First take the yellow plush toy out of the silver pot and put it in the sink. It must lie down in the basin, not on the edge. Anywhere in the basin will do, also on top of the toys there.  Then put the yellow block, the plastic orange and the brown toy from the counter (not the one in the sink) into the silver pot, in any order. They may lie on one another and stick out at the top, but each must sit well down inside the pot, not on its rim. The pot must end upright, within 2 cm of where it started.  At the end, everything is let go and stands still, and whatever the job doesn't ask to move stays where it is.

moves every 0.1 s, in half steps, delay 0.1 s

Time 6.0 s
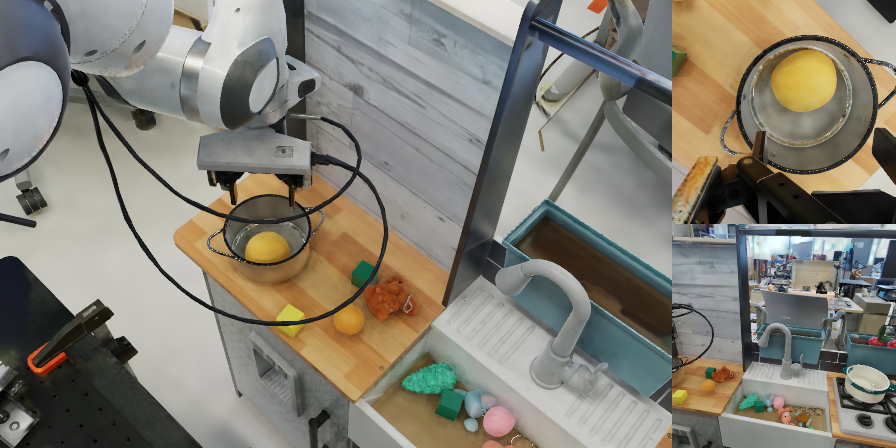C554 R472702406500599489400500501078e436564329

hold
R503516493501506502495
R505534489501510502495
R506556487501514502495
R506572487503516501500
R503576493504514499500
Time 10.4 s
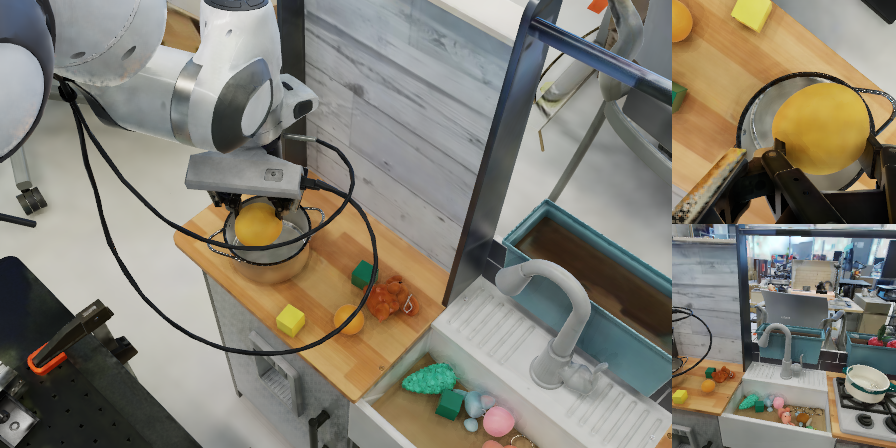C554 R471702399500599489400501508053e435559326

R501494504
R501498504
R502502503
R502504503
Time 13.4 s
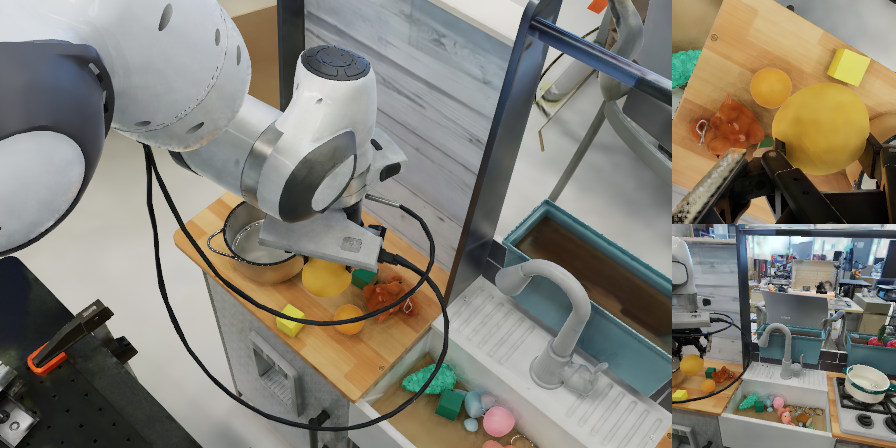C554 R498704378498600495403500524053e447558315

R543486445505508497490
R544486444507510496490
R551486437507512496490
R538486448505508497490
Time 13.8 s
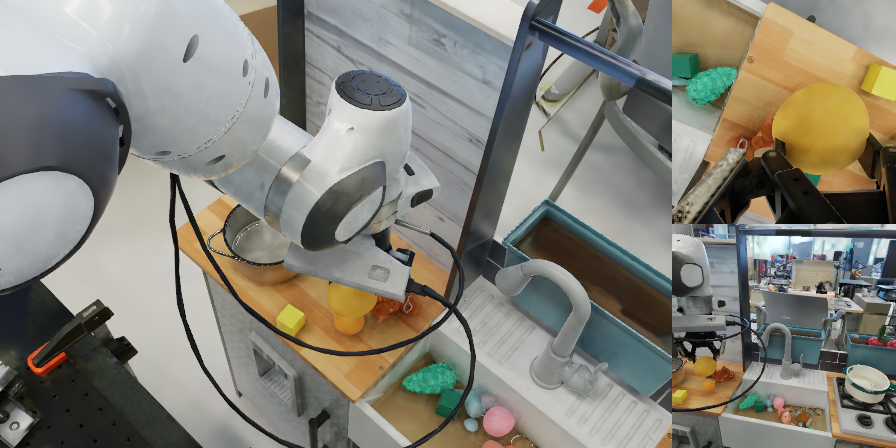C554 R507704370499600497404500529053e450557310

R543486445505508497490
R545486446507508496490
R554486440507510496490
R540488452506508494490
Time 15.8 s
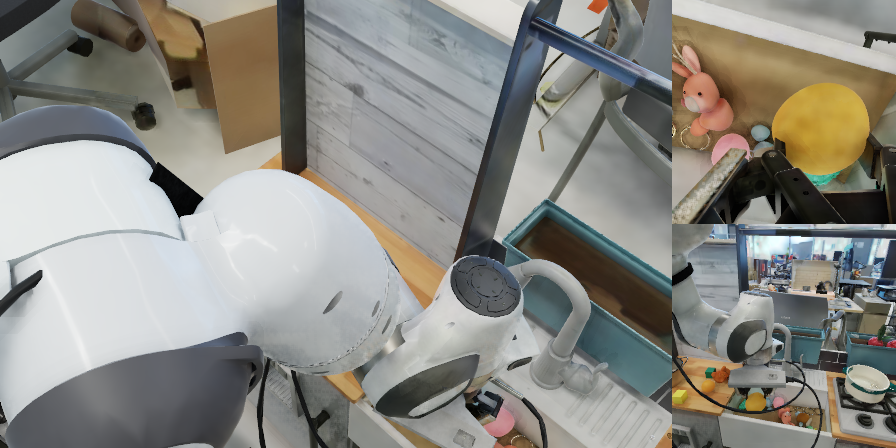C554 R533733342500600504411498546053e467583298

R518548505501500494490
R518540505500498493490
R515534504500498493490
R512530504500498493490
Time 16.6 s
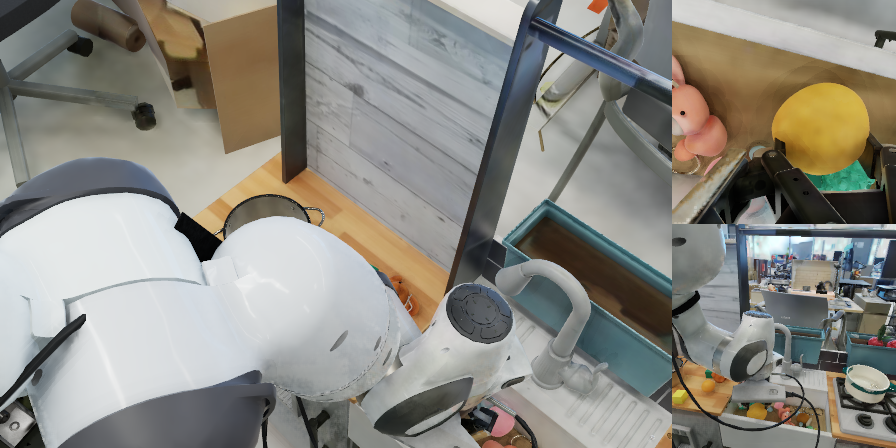C554 R533744342500600505411498546053e468593299

R509516503498498494490
R509512503498498494490
R509506503498498494490
R508504502498498494490
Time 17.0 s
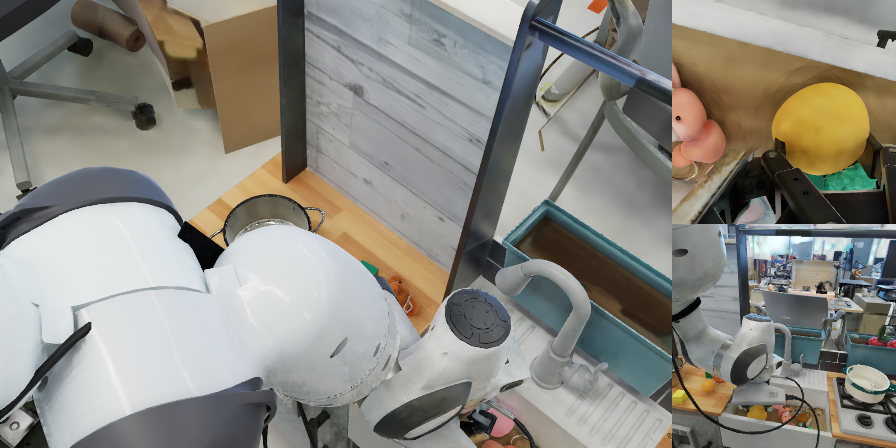C554 R534745343500600505411498546053e468595299

R508504502
R506504501498498494527
R506504501499498496527
R503504501499500496527
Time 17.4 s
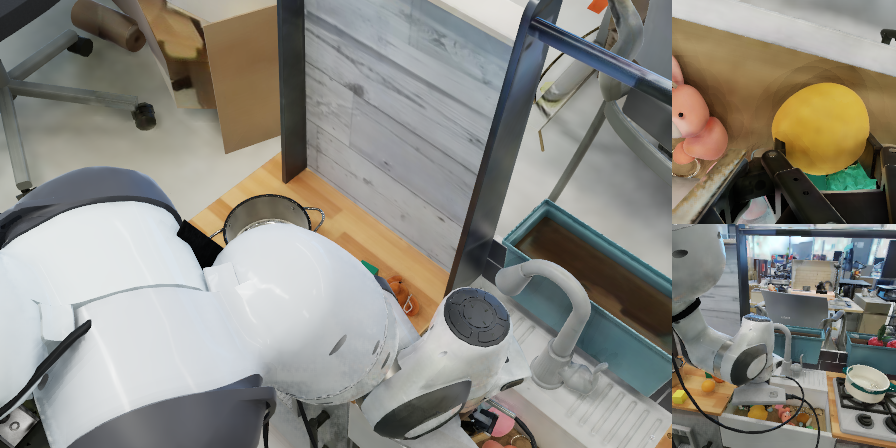C554 R534745343501600505411499545060e467595299

R503502501501500497520
R502500499500502500510
hold
hold
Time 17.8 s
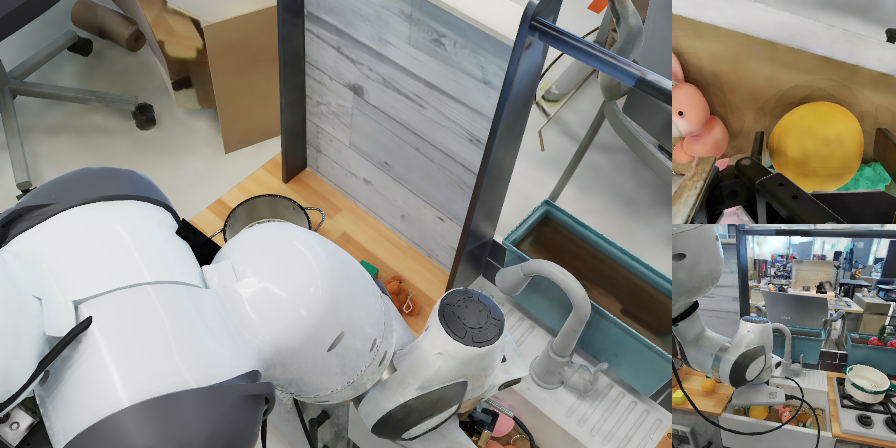C554 R535746343503600505411500545080e467596300

hold
hold
hold
hold
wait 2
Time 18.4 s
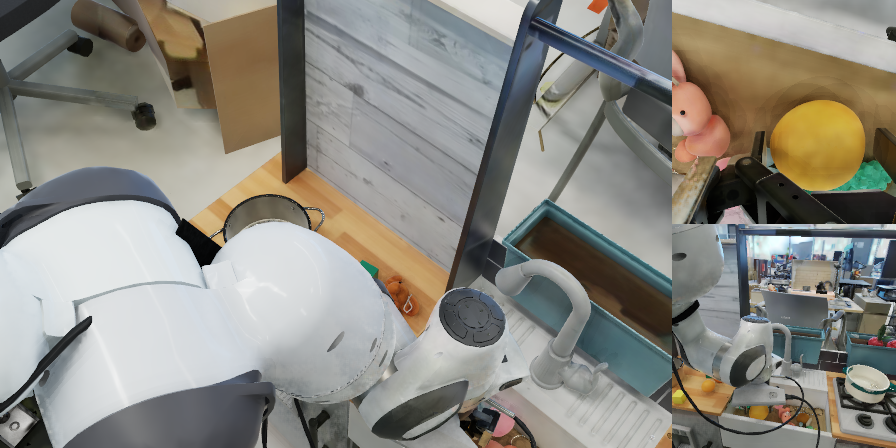C554 R535746343503600505411500546079e467596300

hold
hold
hold
hold
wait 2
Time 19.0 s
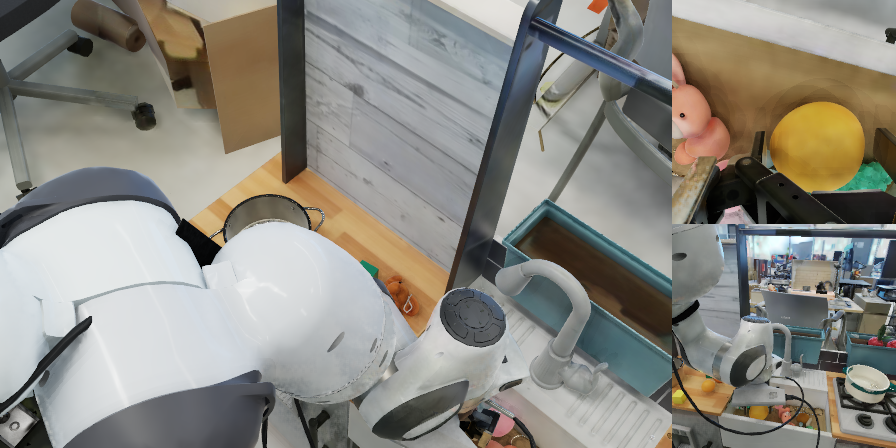C554 R535746342502600504411500546079e467595300

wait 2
R496478501
R492456498
R488418496
R480384492
R474356491498504501500
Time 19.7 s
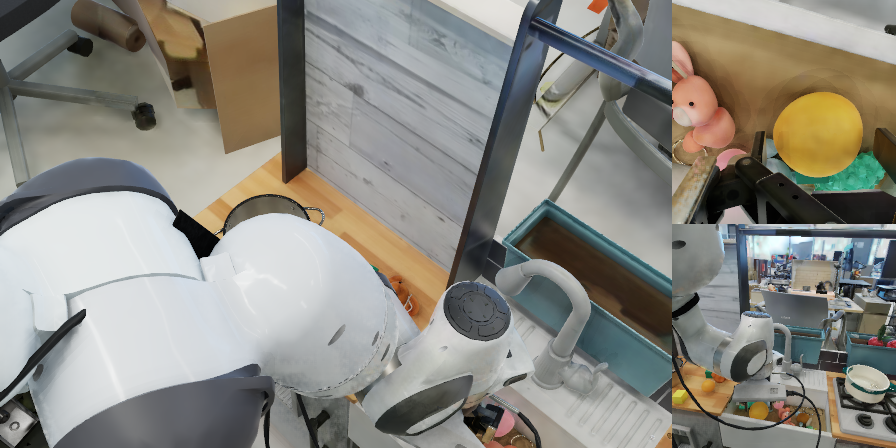C554 R536739343503600505411501546079e467589299

R469340490498508504500
R451338502496516505494
R436342516496520505494
R419380533493522504492
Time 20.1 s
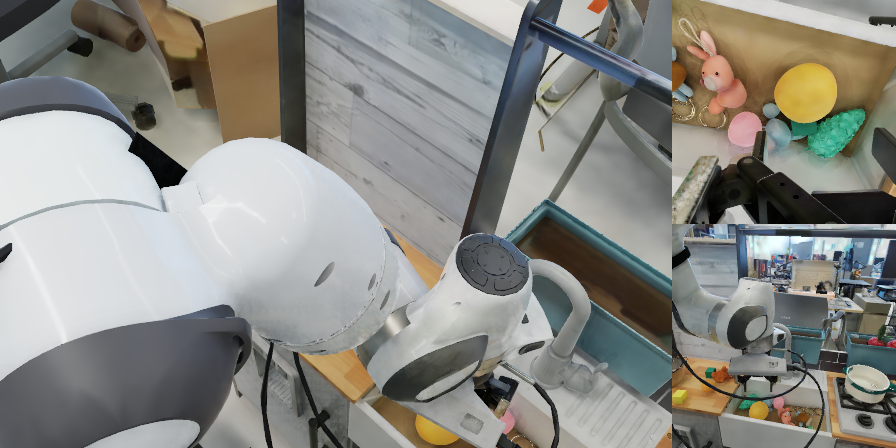C554 R535718345503600505414500552073e464573299

R407416545493520504500
R405446549493520504500
R433472526494514502500
R441490523494512499500
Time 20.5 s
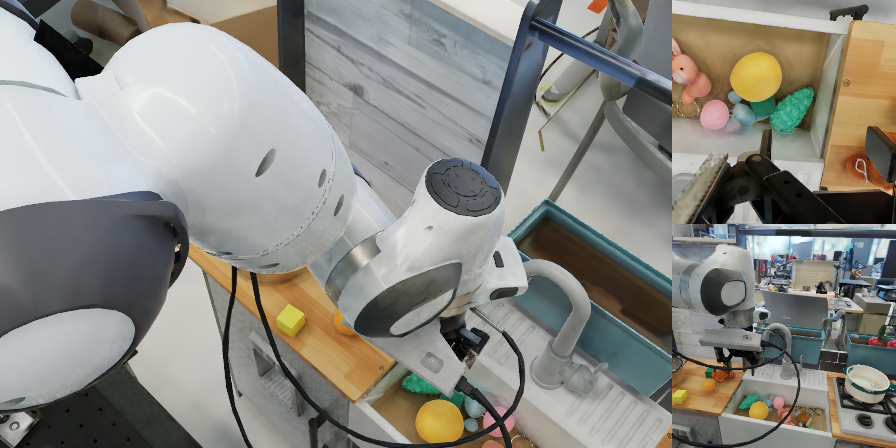C554 R523707356500600503420498559070e458561303

R443502526494514499500
R437508540494514499500
R452504532496510498500
R454506536498510497494
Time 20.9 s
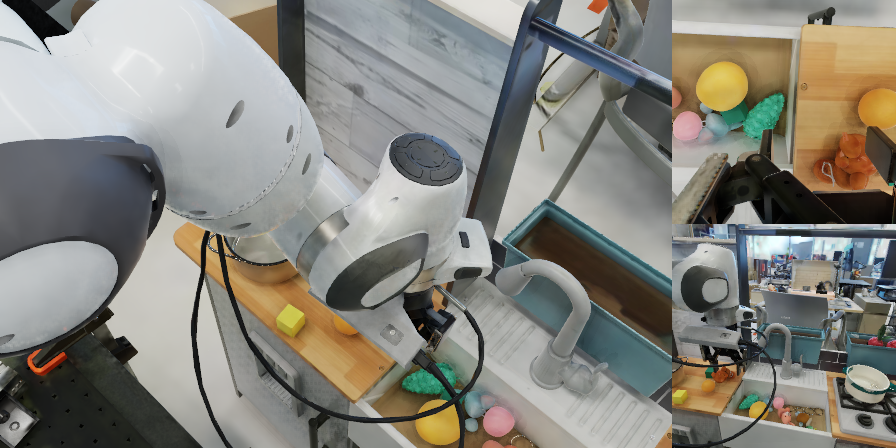C554 R515708362499600501423498564070e454560308

R461510531498510497494
R464512529498510497495
R467514527498508497500
R472514523498506494500
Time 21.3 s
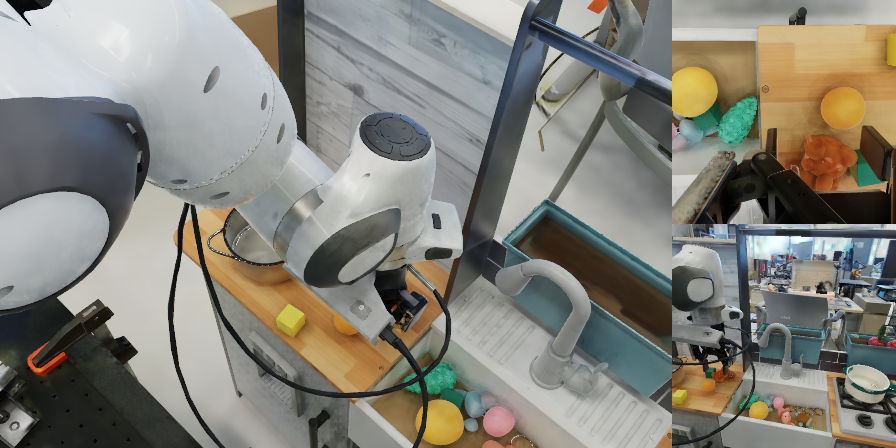C554 R508709368498600501426498567064e451560312

R484512513498504494500
R489512509499504496500
R493512507499504496500
R494512509499504496500
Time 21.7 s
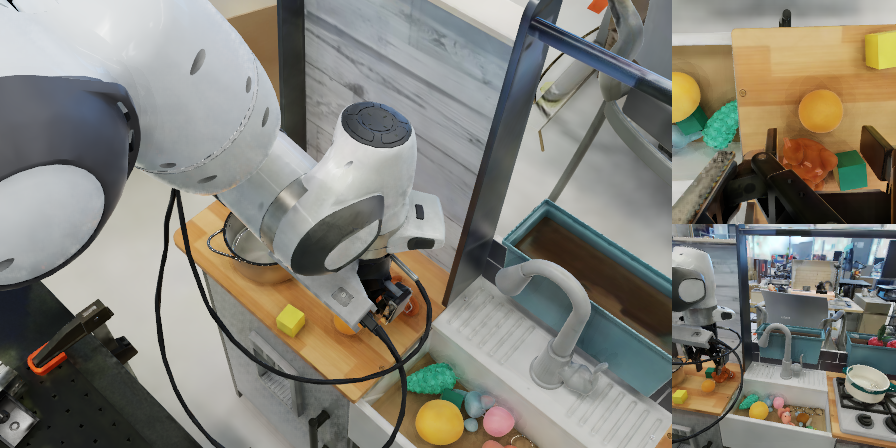C554 R505710370498600500427498569064e449561314

R492512510499504496500
R492512513501504494500
R493512514501504494500
R498510511500504493500
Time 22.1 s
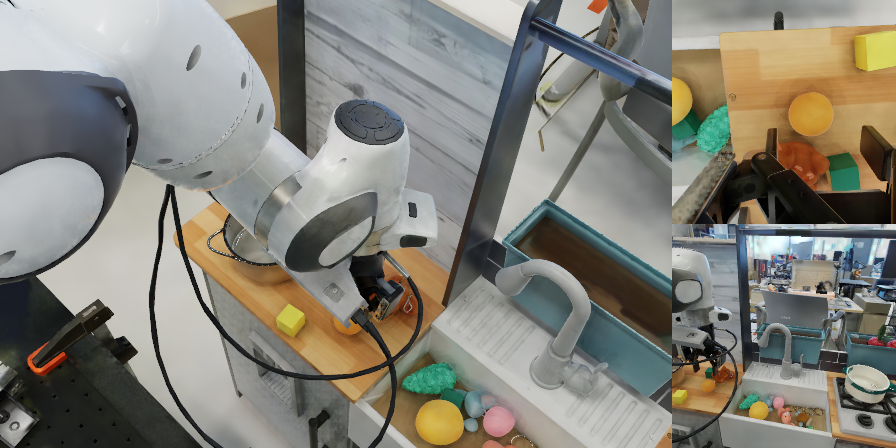C554 R503711372497600500428498570064e449561315

R503510508500502493500
R505508504500502493500
R508508502501502494500
R510508501501500494500
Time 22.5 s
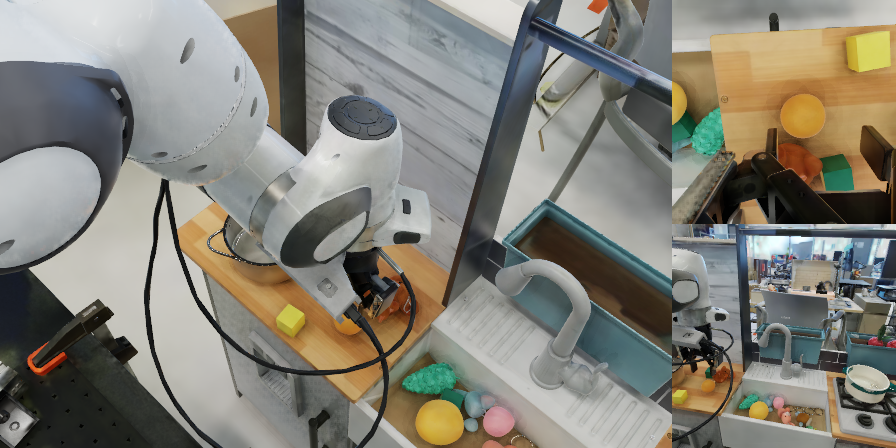C554 R502711373497600499429499570064e448561316

R510508501501500494500
R508508502
R504506502
R499504503
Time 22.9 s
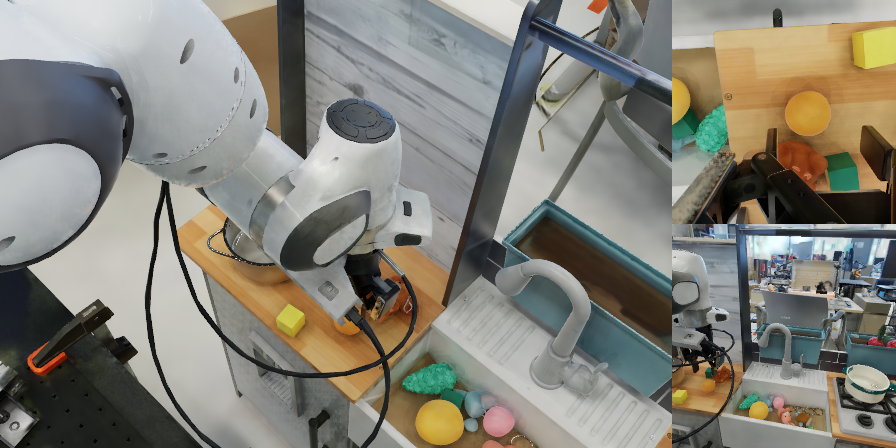C554 R503712373499600500429500570064e448562317

R501500502
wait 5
R501522502
R505546504
R505566504
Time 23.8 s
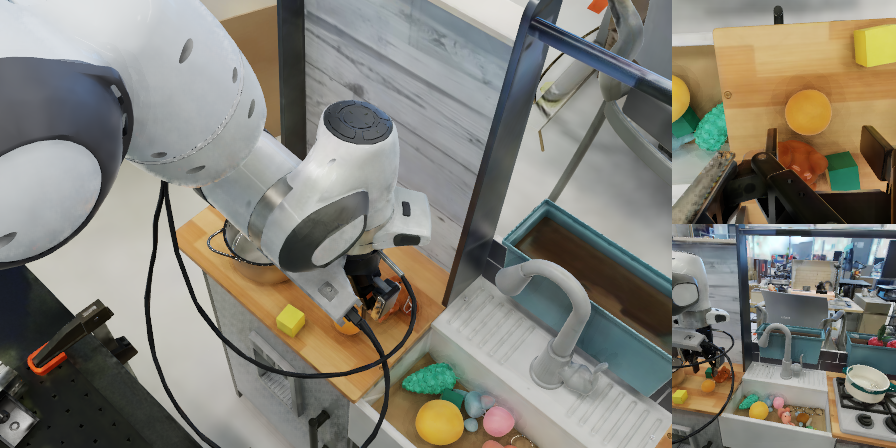C554 R503713373500600499429500570064e448564318

R508580504
R504576502
R502566499
R503542501
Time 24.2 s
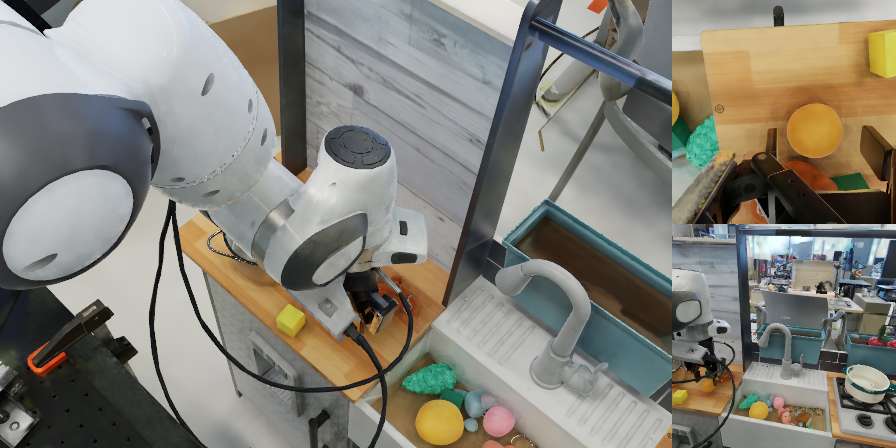C554 R503724372500600499429500570064e450570319

R504522502
R505508504
R505500504
R504500502
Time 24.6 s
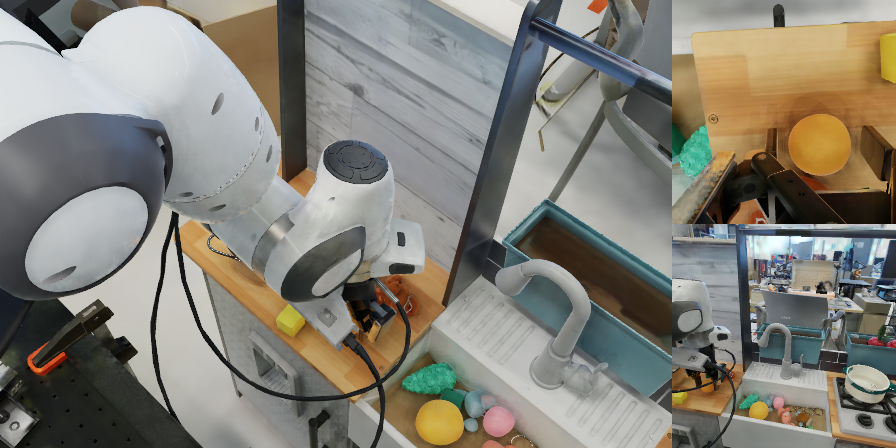C554 R503726373500600499429500570064e450573320

hold
R499504498500500500460
R499504498500500500460
R499502498500500500460
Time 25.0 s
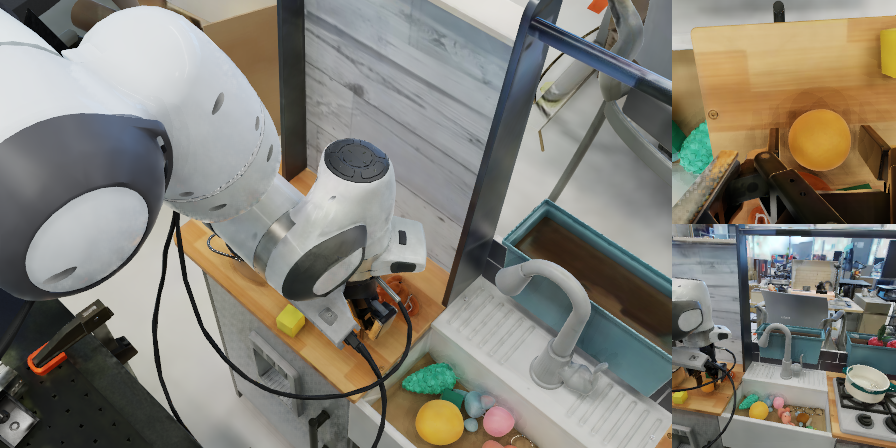C554 R503726373500600500429500570050e450574320

R500500500500500500460
R500500500500500500460
R500500500500500500460
R500500500500500500461
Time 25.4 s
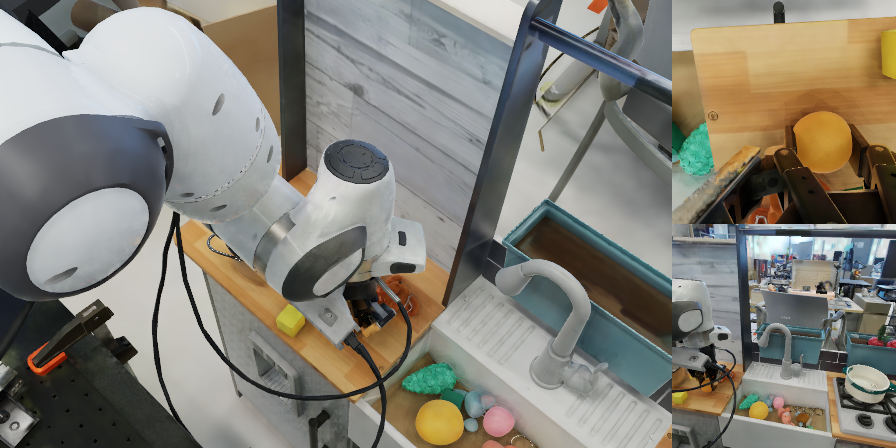C554 R503726373500600500429500570039e450574320

R500500500500500500461
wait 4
R498486497
R494472494
R492444491
R488420489
R483396485
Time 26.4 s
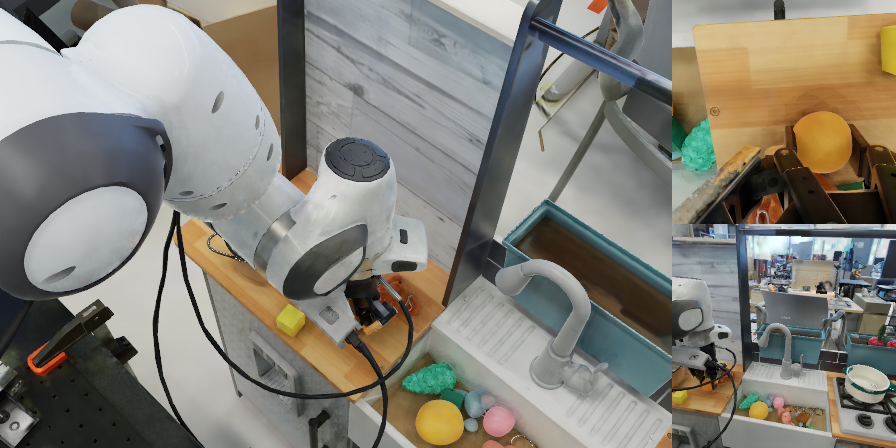C554 R504724373501600500429500570039e450571319

R478382481
R473392477
R468406473496500505490
R468436473494500506490
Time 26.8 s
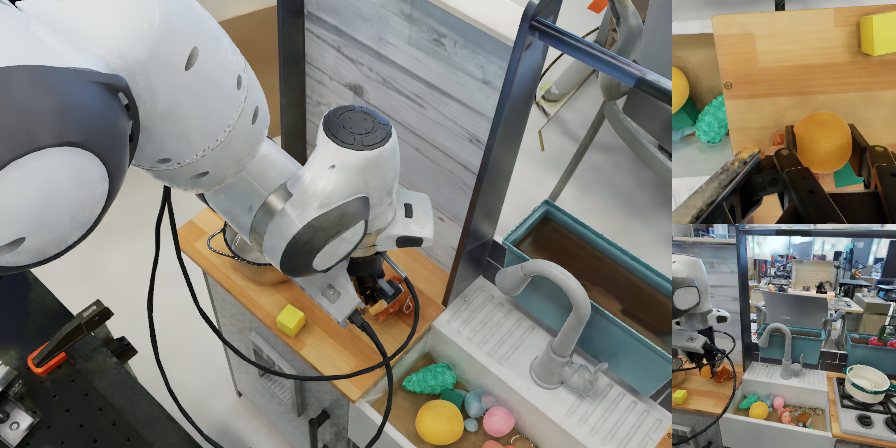C554 R505710374503600502429501570039e448562317

R469460475494500506490
R471476478494500506490
R475484481496500505490
R477484484496500505490
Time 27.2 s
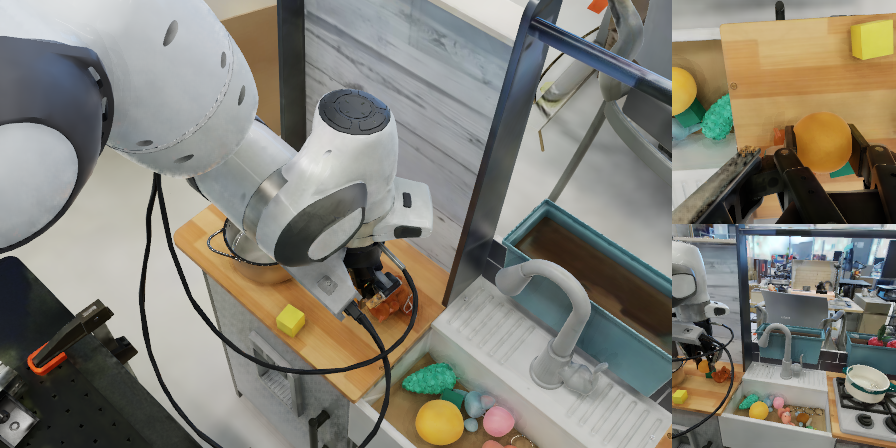C554 R504707373502600501429501571039e446558316

R480484485
R482482488
R488484493
R492490496
